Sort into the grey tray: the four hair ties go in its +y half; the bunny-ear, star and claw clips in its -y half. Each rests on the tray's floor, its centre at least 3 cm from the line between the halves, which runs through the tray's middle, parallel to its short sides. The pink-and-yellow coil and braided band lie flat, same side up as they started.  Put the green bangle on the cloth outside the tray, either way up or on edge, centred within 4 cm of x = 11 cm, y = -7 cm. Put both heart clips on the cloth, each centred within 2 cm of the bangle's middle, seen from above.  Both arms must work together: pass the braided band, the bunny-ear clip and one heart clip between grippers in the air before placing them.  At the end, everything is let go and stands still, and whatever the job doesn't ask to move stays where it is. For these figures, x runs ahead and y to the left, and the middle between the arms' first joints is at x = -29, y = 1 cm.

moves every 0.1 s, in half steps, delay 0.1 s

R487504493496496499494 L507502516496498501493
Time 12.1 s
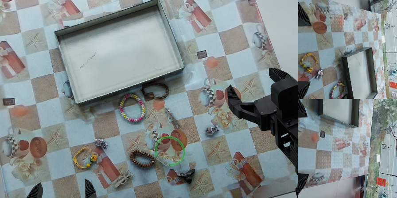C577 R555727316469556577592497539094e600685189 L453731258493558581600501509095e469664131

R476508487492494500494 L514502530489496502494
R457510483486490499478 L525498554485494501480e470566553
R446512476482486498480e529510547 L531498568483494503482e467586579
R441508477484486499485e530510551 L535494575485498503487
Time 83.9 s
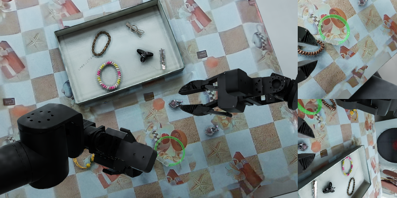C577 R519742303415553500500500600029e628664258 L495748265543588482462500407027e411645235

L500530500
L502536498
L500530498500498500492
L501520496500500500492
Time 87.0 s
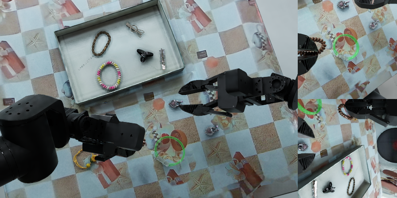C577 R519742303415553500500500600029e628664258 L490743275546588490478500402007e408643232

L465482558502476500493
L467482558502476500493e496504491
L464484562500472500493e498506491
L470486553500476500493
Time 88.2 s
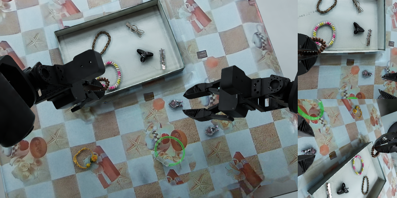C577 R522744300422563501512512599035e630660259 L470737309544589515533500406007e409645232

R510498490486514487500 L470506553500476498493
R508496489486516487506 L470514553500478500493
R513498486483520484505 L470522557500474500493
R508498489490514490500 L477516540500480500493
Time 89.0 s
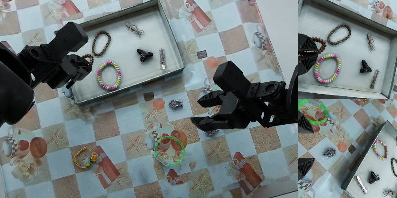C577 R528745295440580506544527586047e632658259 L461747325539588527556500417007e416652238

R510502482488526481507 L500536500
R512504484488528479505 L500520498e511518498
R510506482488528479505e479532492 L500508500500500500514e505512495
R510506484488528477500e475536491 L502502500498498498513
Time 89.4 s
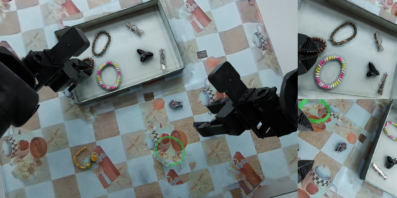C577 R532746292455589509565525572055e629661260 L460753325538589527556500417008e419655238

R513510484488528477500 L502500500500498500511
R513510488490528478500 L502500500500500500505
R513510486491528476500 L502488500
R512510484491526474500 L500478500
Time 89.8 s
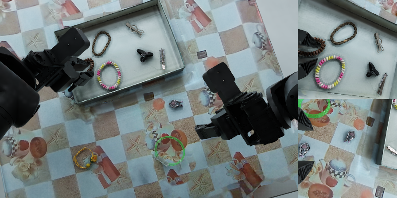C577 R536748290474596510582516555057e624666259 L460753325538589526557500418019e419656238

R508510483494520478500 L502466502
R503508486495514487500 L502466502
R502508490496510491500 L501468504
R504508493496508491500 L502474502
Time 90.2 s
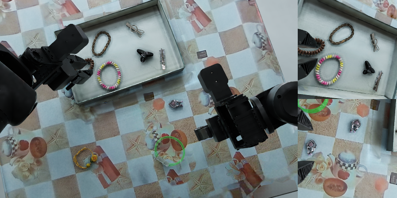C577 R538749288489599509590506543057e620670259 L460748325538589526557500418019e417653237

R502506492495508493500 L502478502
R499504496499504496500 L502488502
R499504496499502496500 L500488502
R499504494499504496500e498494512 L502486500
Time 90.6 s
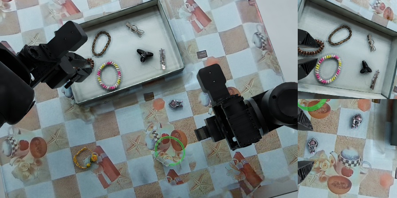C577 R539749287494600507592502539057e618672259 L460745325538589526557500418019e415652237

R499504496499506496500e497492516 L502482502
R502504498499504496500 L502484502
L500490502
L500494502
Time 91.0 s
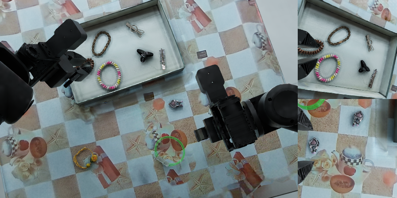C577 R539750286497600507593500536057e618671260 L460742325538589526557500418019e415651237

hold
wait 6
R500508500500498500500 L501498486498498502500
R500518500 L502496470497496504500
R500526498500496500500 L506494450497494505505
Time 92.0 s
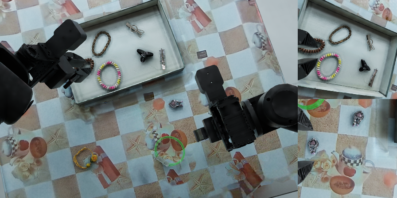C577 R539751286497600507593500536057e617671261 L460742323537589526558500418019e413650235

R500530498500494500500 L508494432495492505505
R503526496 L509494439495494505500
R502518498498498498492e498494510 L509494439495494505505
R500512498498498500492e498492510 L510494433494492507500
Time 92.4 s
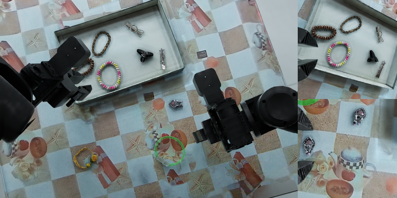C577 R539756286497600506592500539056e616672261 L461740311532591525562499422024e409649230

R502508502500500500484 L507498428492492507500
R504506501502500498484 L511502429493492505505e489518465
R504502499500500500484 L507506428494492507500e491522463
R503504496500500500484 L511510427494492507500
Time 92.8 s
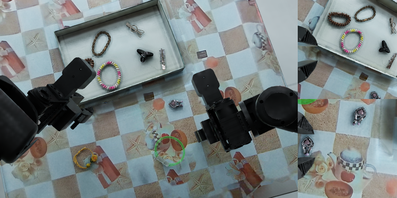C577 R538757286498600507592500539044e616671262 L462739299526594523567499426027e406650224

R504502493498500502484 L509514430494492507500
R504502493498500502484 L509522430493492505500
R504502493498500500492 L507524430493492505500
R503502495498500500492 L507526430492492507500
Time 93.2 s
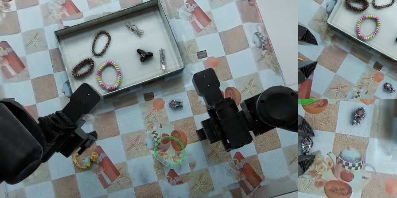C577 R538757287497600507592500539035e616671262 L463743283520596520572500431030e405654217

R503502495500500500492e504490509 L507528430492492507500
R503502496e504488509 L506526442495492505500
R503502496 L504522454495494503500
R503502496 L504516464497496504500
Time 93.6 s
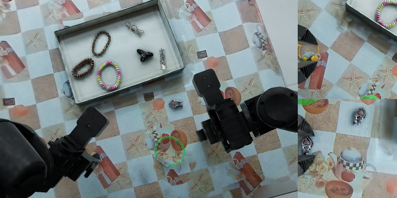C577 R539757286497600507592500539035e617670263 L464747271514598517576500435030e405657212

R503492496 L502510480
R503482496 L504504491
R502472500
R501470504
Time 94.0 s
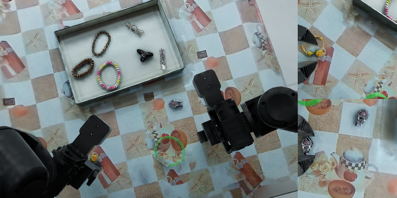C577 R539755285497600506592500539035e617669263 L464749267513598516577500436030e405658211

R501472504 Le496490507
R501478504 Le496488507
R501482504e505482513 L496502501
R501488504e505482515 L498502502
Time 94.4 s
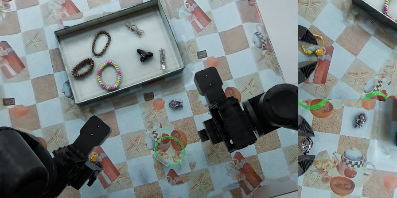C577 R539750285497600506592500539035e618668264 L465749267513598516577500436030e405657211

R502488500
R500486498
R502484500
R502488502
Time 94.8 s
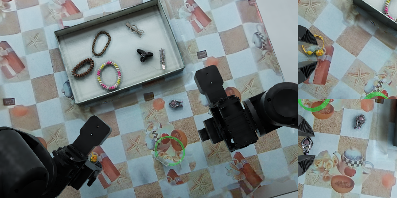C577 R539748285497600506592500539035e619665266 L465749267513598516577500436030e405657211

R501494504
R502496502e502490509
R502498502e502490509
hold
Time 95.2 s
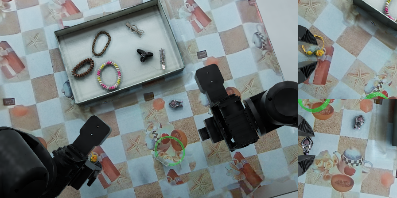C577 R539747286497600507592500539035e619664267 L465749267513598516577500436030e405657211

hold
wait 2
R492494509495504503490
R484490517492508507490
R467484540492514509490
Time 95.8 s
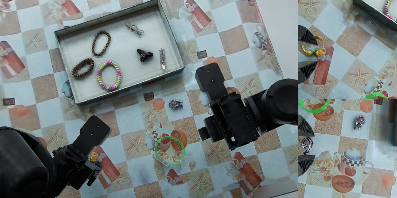C577 R538746286496600504593502538035e619664268 L465749267513598516577500436030e405657211

R453480549489520512490
R455480548492518511490
R459484549497520504490
R452486551502522498490
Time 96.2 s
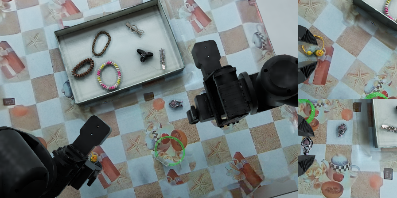C577 R530743295490599499596510525035e614664271 L465749267513598516577500436030e405657211

R448484552502522498490e451498530
R450496553506524493490e440498532
R451508557512524484490
R468508528506512489490
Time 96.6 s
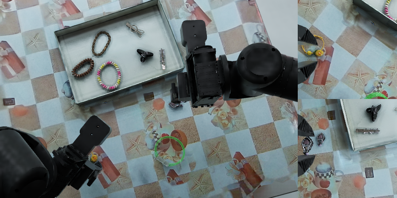C577 R521741306494600504599505509035e604665276 L465749267513598516577500436030e405657211

R483532511501506494490
R496562511501506494490e470504506
R493550503e476500507
R504542503
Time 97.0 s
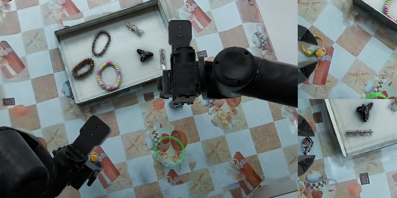C577 R517748309499600506600501503035e595667278 L465749267513598516577500436030e405657211

R499550504
R501544496
R501526494
R500510498500500498514
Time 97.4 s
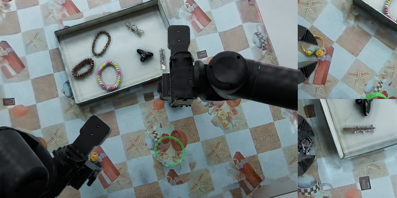C577 R517756309499600506600500503035e593668278 L465749267513598516577500436030e405657211

R499504496500500498510
R499502496500500500508
R499502496e500490508
R498488498e504484511
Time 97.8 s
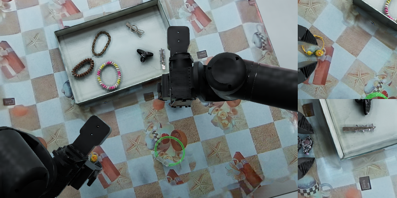C577 R517757310500600507600500503044e592668278 L465749267513598516577500436030e405657211

R502472502
R500448502
R498432500
R497438505
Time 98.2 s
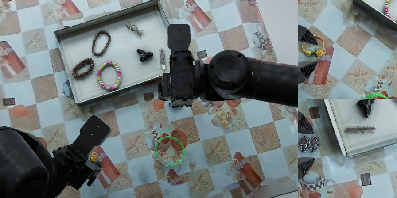C577 R517750309501600506600499503045e594665280 L465749267513598516577500436030e405657211

R495456503
R500478502e504482511
R498492502e502486509
hold
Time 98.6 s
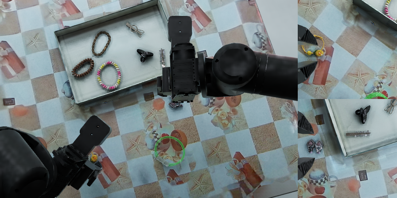C577 R516743309500600507600500503045e596662281 L465749267513598516577500436030e405657211

hold
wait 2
L500508502
L500516502
L501528496
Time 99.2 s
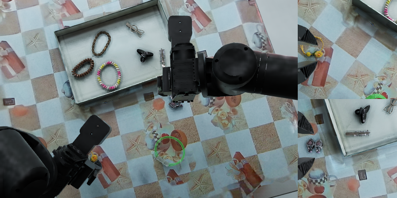C577 R517743309500600507600500503045e596661282 L464750268512598517577501436030e405657212

L501536494
L502528492496500499492
L502518492496500497492
L501508496498500498484
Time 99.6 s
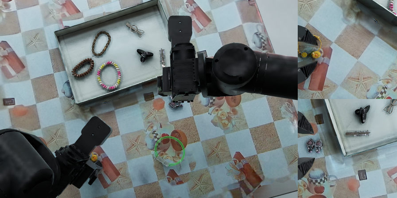C577 R517743309500600507600500503045e596661282 L464755268513598516577500436027e406659212

L499504496500500500484
L499502496500500500486
L499502496500500500489
L501502496498500500491
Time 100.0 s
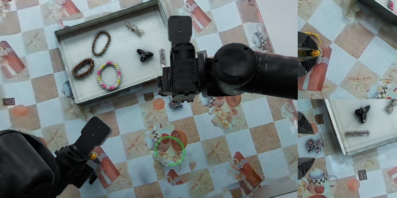C577 R517743309500600507600500503045e596661282 L464756268513598516577500436012e406659212

L501502496498500500491
L501502496498500500495
L501502496498500500495
L501492496500500500495
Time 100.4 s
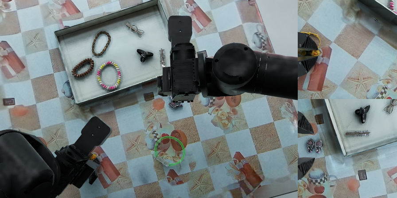C577 R517743309500600507600500503045e596661282 L464756268513598516577500436011e406659212

L501484496
L499468496
L498458500
L499462504
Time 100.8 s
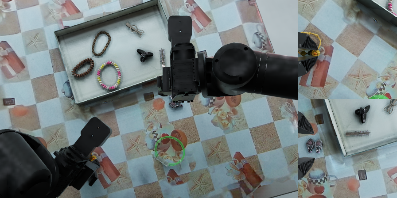C577 R517743309500600507600500503045e596661282 L465753267513598516577500436010e405658211

L500470502
L498484500
L498494500
hold
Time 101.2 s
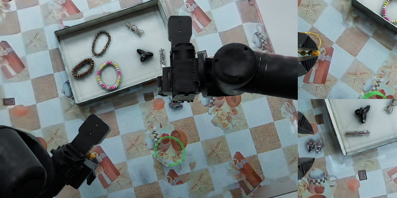C577 R517743309500600507600500503045e596661282 L465747267513598516577500436010e404656211

hold
L497492514500496500490
L496486530500492500490
L495476554504488499490
Re500484510 L494470566507486497490
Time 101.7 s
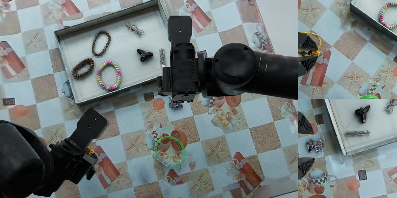C577 R517743309500600507600500503045e596661282 L464745271513598517579500439010e405656213

Re499480514 L492470568507486497490
R505498505 L491474570507486497490
R506498501 L491478570507484497490
L493478572507484497490
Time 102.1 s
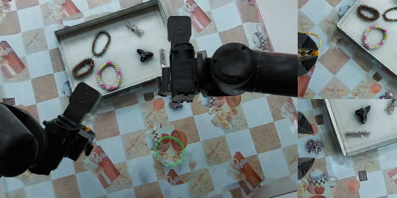C577 R516743309500600507600500503045e596659284 L463740285512597523585501447010e407656218

L496486546502490498490
Re499480512 L496492550504490499490
Re499478514 L493496562505486497490
R503498505 L492494576507482497490
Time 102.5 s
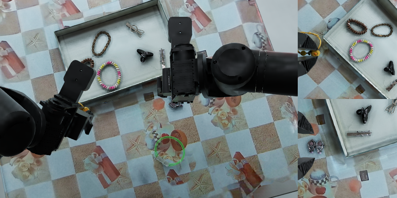C577 R516743309500600506600500503045e596657284 L462738296512596527589502455010e409657223

L493494552504488499490
L496498548505490497490
L495500562505486497490
Re498484510 L493500574507484497490
